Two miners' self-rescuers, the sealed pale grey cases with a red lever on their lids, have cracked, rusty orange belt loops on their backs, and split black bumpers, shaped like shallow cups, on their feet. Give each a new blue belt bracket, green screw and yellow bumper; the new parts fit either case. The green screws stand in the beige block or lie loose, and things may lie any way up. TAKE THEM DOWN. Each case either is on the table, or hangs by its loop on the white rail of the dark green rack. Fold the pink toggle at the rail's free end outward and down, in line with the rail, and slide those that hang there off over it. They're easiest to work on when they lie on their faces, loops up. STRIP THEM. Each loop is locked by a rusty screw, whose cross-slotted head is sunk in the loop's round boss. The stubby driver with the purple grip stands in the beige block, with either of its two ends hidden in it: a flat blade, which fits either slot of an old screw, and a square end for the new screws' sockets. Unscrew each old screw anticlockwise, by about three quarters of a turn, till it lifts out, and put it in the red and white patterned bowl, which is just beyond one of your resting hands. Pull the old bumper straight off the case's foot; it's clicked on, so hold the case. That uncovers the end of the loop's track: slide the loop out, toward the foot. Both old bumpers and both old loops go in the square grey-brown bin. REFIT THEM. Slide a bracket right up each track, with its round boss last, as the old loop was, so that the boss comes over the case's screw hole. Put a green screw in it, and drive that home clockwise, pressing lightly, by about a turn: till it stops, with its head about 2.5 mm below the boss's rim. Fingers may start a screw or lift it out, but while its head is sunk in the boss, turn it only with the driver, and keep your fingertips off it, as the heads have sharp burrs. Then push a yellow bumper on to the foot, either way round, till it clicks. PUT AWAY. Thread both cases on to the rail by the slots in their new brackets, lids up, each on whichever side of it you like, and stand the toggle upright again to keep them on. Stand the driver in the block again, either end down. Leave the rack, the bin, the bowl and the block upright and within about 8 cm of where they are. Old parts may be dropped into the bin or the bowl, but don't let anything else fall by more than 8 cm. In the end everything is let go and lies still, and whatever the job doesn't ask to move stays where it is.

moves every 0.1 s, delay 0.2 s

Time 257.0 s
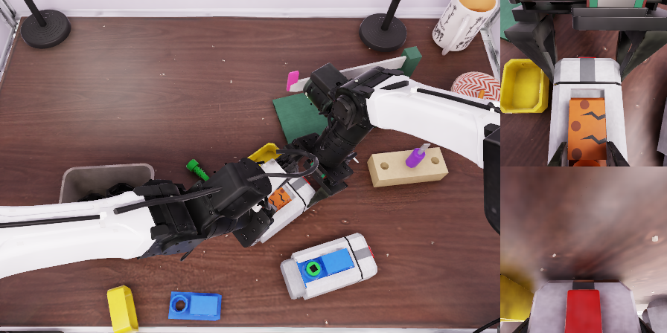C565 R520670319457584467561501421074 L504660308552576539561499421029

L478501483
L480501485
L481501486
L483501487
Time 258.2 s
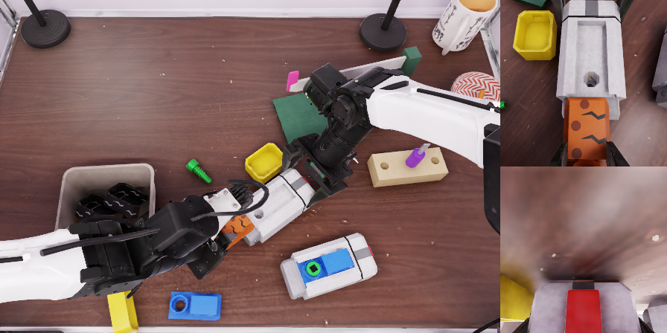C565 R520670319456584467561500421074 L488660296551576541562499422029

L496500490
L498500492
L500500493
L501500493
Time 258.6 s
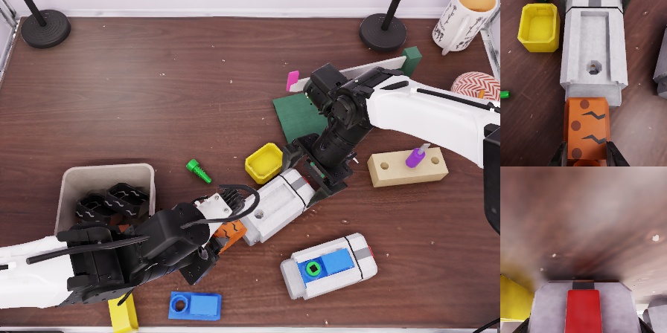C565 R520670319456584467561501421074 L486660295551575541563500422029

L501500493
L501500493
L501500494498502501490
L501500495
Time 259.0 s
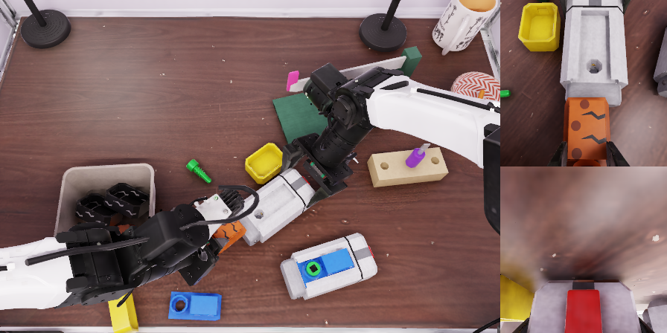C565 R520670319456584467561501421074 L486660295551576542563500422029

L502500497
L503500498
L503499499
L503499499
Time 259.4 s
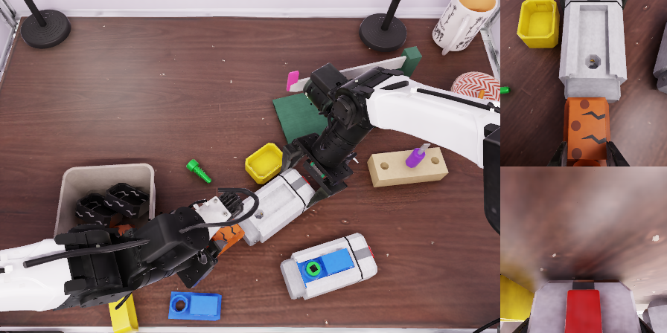C565 R520670319456584467561501421074 L485660294550576541563501422029

L503499499
L503499499
L503499499
L502499500
L502499500
L502499501
L502499502
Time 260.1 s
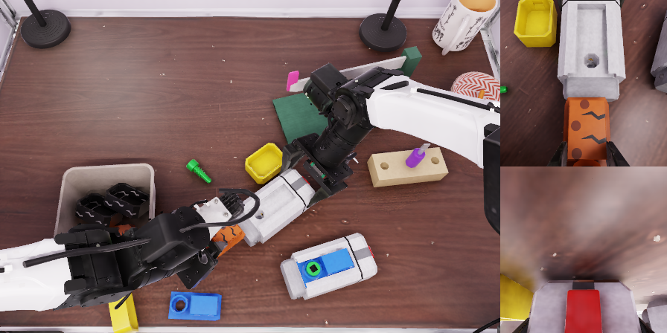C565 R520670319456584467562501421074 L485660293550577539562500422029

L505495505503499497490
L505495506504499497490
L505495506504499497490
L505495506503499497490
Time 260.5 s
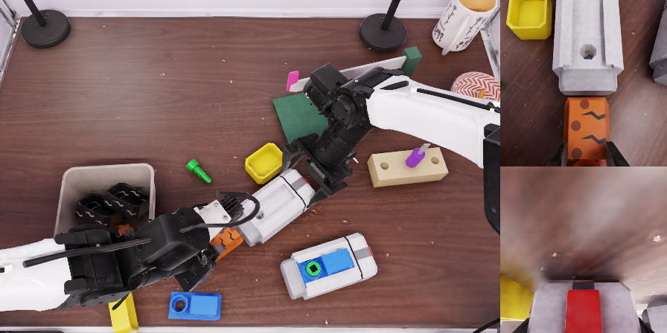C565 R520670319456584467562501421074 L485661292549579537561499421029

L504496505502499498490
L502498504
L500498503
L500498502
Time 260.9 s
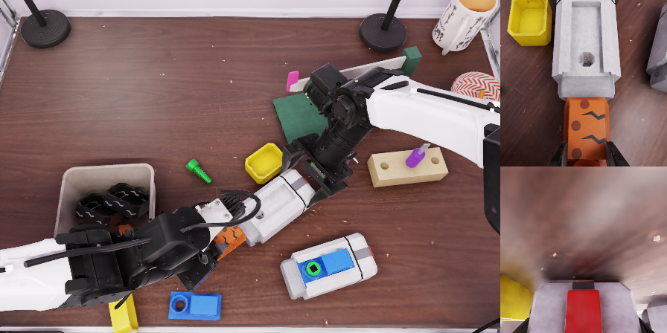C565 R520670319456584467561501421074 L486660292551577538561499421029

L500498502
L500498502
L500498502
L495496500500499501490
L490495498499499503490
L481485496499496505490
L474474494498494506490
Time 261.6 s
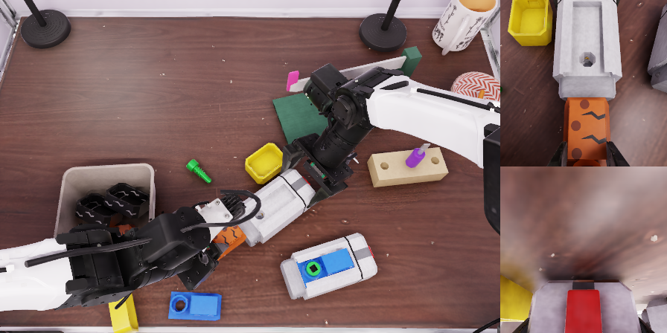C565 R520670319457584467561500421074 L486661293550577539562499421029

L456463499497485505490
L441458505496477504490
L423464510495468504490
L411471515494463504490
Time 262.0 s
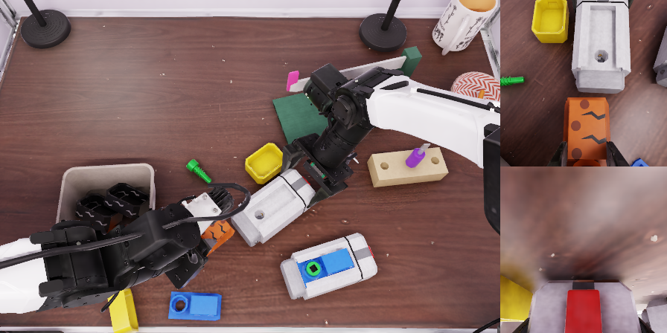C565 R520670319457584467561500421074 L478651293545578544568501427029

L407482518495460503490
L408491517496461502490
L410505517496462501490
L410519516496463502490
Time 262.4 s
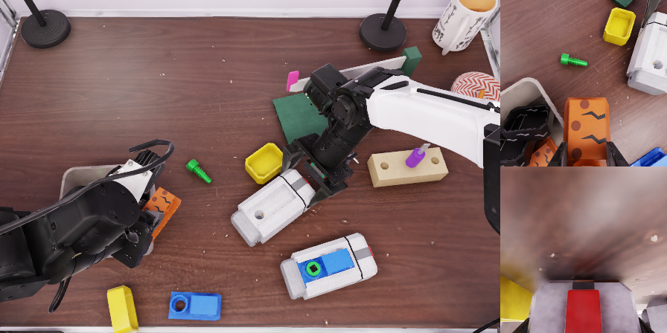C565 R520670319457584467561500421074 L456639301530576557590498456029

L428532510495471503490
L448538505496479502490
L470538496495489503490
L481534493495494502490
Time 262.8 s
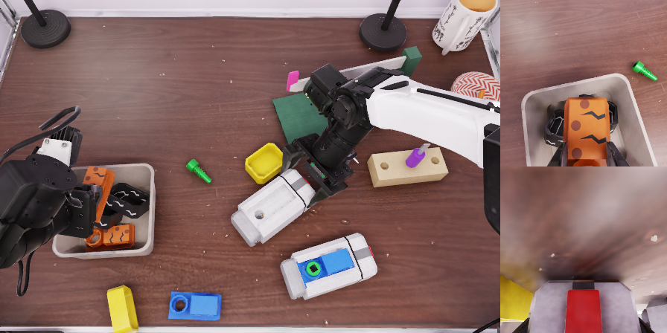C565 R520670319457584467561500421074 L433644307509577563599498489029

L490520495497497501490
L493512496498497500490
L495508496
L494508496498498500490
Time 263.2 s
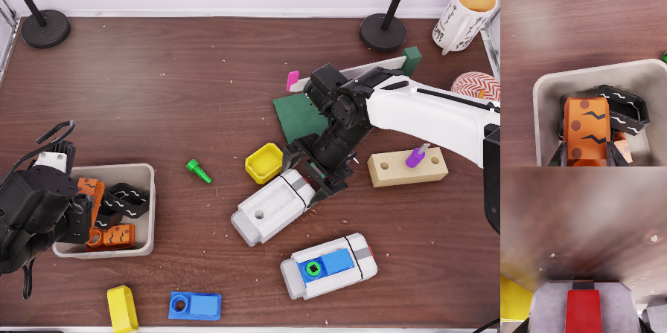C565 R520670319457584467561500421074 L430651306506578562600499491029

L493508495497498501490
L493509494497498501490
L494507494497499501490
L495506495497499501490
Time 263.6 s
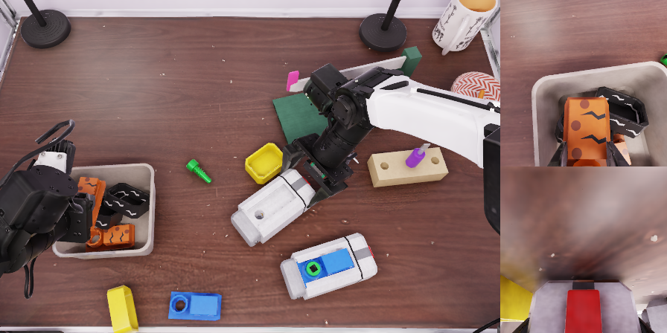C565 R520670319457584467561500421074 L430651306506578562600499492029

L496503497
L498502497
L499501497
L500501498
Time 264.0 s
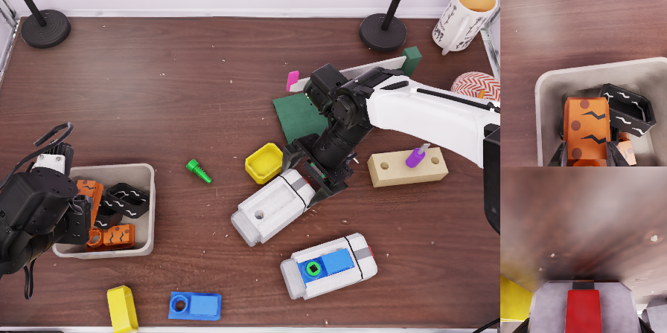C565 R520670319457584467561500421074 L428652305504579561600499494029

hold
hold
hold
hold
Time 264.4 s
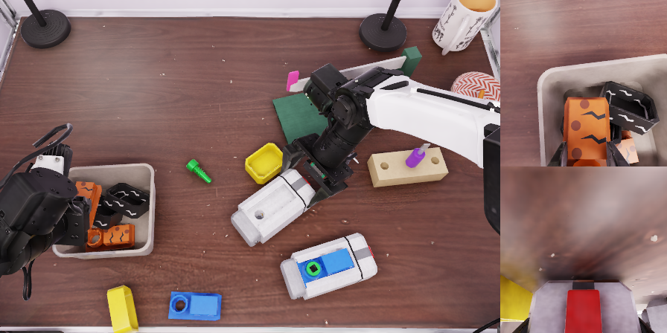C565 R520670319457584467561500421074 L428653305504580560600499494029

hold
hold
L500499500501500500527
L500499500501500500527
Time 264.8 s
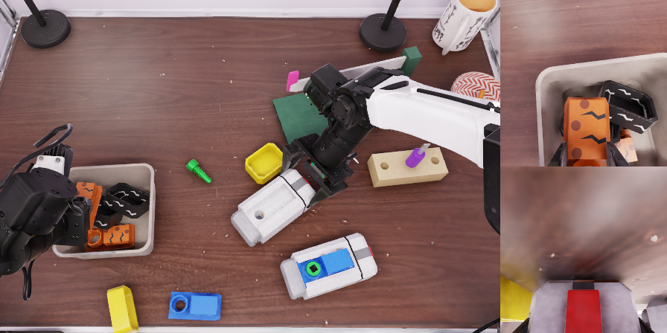C565 R520670319457584467561500421074 L428653305505580560600499493029

L500499500501500501525
hold
L498501499499500502500
L496501497
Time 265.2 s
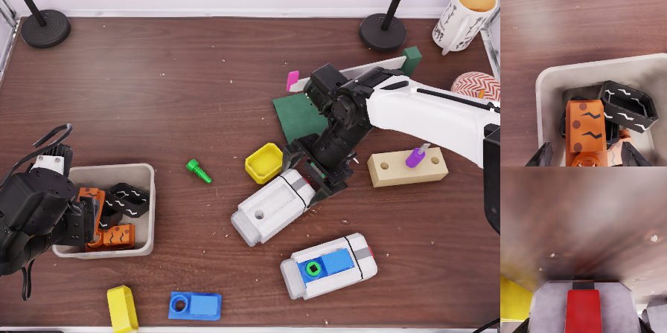C565 R520670319457584467561500421074 L428653305505580560600499493054

L494493494497501504500
L494486492495502505500
L503472485493512506500
L514461480492522505500
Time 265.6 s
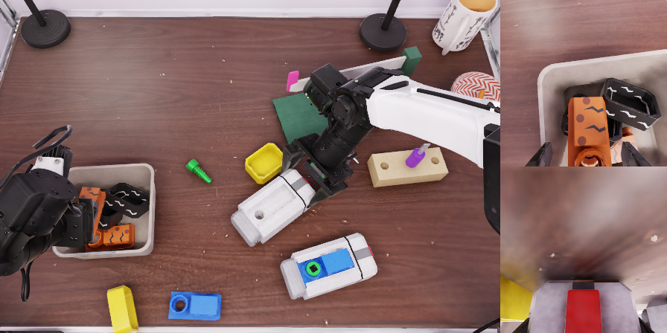C565 R520670319457584467561500421074 L427653303503582558600501493054

L532457467491541505500
L545458455490555506500
L554467450492563505500
L558474450495565503500
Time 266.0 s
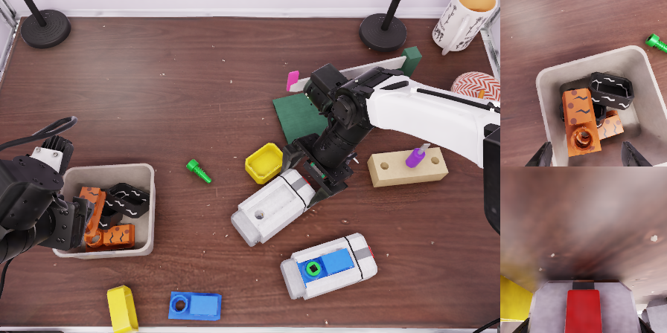C565 R520670319457584467561500421074 L434639298516584552594502467054

L560494453499564500500
L564509455501563498500
L563530456503561495500
L563547457504559493500
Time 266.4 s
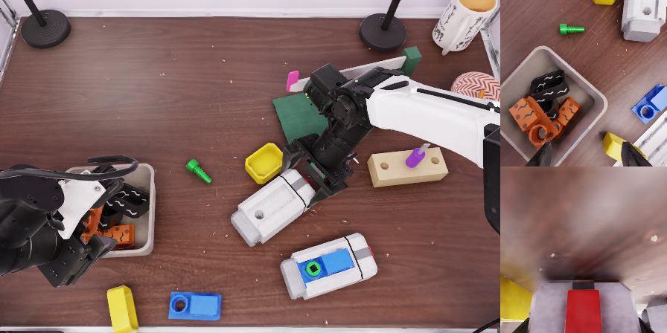C565 R520670319457584467561500421074 L450634285540586533560503420054

L552556459502552494500
L546552463501546493500
L533537472500533494500
L521527478499523497500
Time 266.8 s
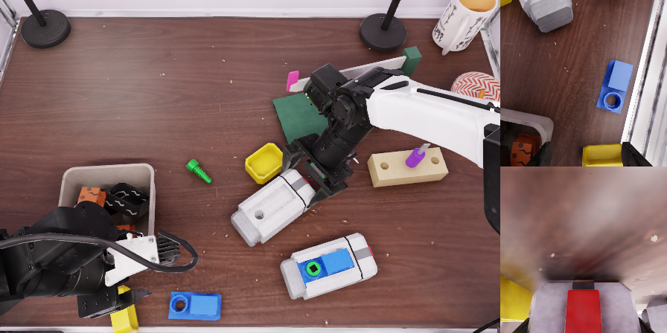C565 R520670319457584467561500421074 L462653274547588508516501401054

L514512485499514496500
L511504490499509496500
L508501492499507497500
L507500492498506497500
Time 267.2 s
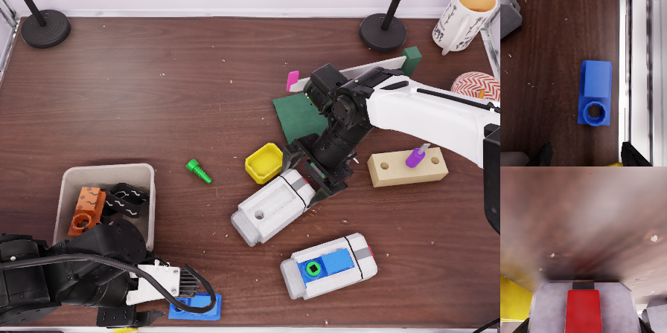C565 R520670319457584467561500421074 L465660271549587501502501400054

L506501492498506498500
L506501492498506498500
L505501493498505499500
L503501494499503499500
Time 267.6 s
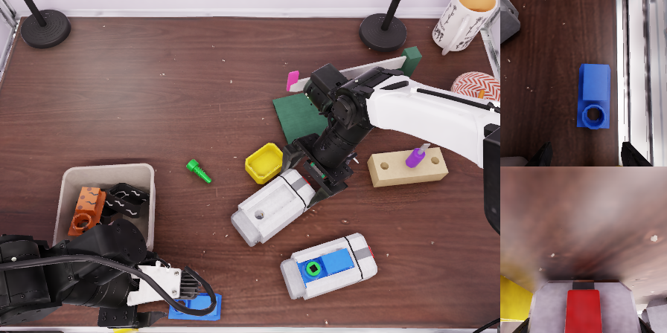C565 R520670319457584467561500421074 L466660270550587500499500400054

L502500497
hold
hold
hold
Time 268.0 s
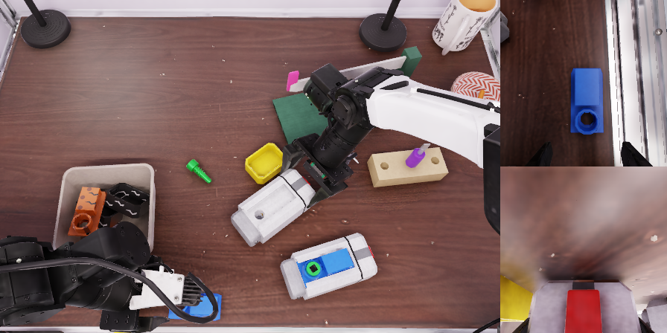C565 R520670319457584467561500421074 L467660269551586498496499400054

hold
L503501502501499499500
L507502504501499497500
L513508504502499496500
L518514504502498496500
L520520502501498497500
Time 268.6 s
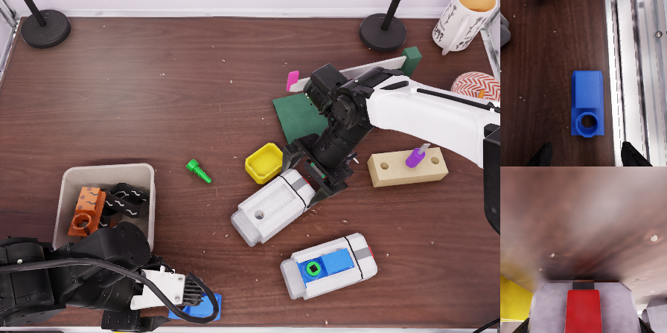C565 R520670319457584467561500421074 L468661269552585498496500400054

L521522503501498498500
L517521504501497499500
L513519504501497500500
L507514503501496500500
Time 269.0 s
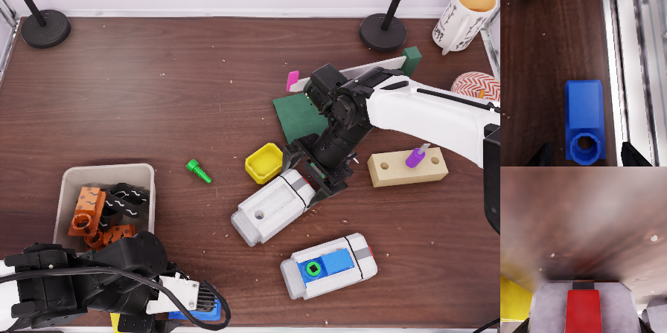C565 R520670319457584467561500421074 L473669268552586496493499400054

L504510503501496501500
L502505504501496501500
L501502505501496501500
L500501505501496501500
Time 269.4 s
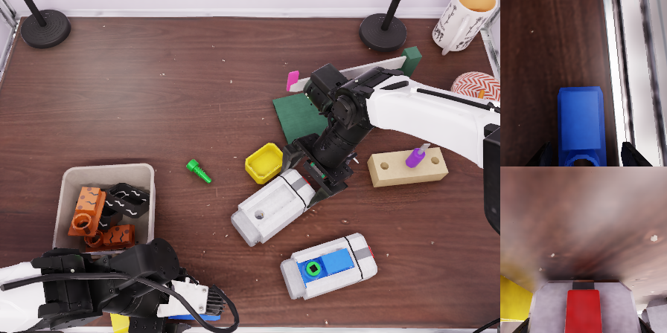C565 R520670319457584467561500421074 L474673267551586495493499400054

L501500505501496501500
L501500505501496501500
L501500505501496501500
L501500505501497501500
L501499504
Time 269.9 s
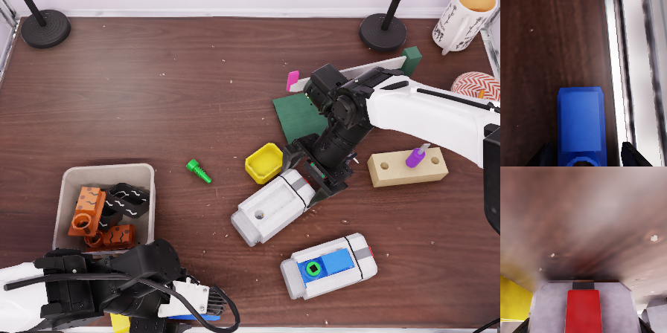C565 R520670319457584467561500421074 L474674267550586496494499400054

L502499503
L502498502
L502498501
L503497501
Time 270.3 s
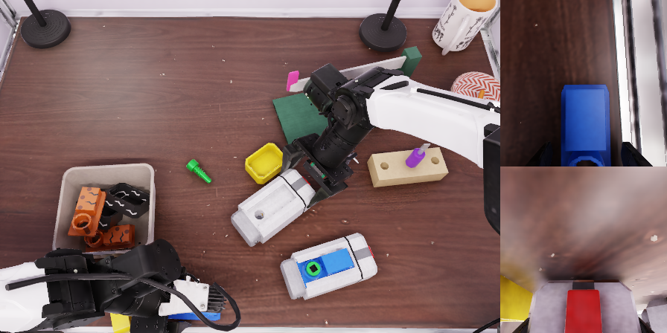C565 R520670319457584467561500421074 L474674268550587497496499400054

L502497501
L502498500
hold
hold
hold
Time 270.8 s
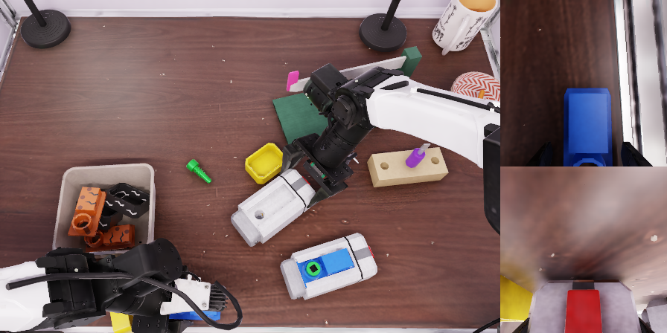C565 R520670319457584467561500421074 L475673268550586498496500400054

L499500499500500500460
L499500499500500500460
L499500499500500500460
L499500499500500500472
L499500499500500500472
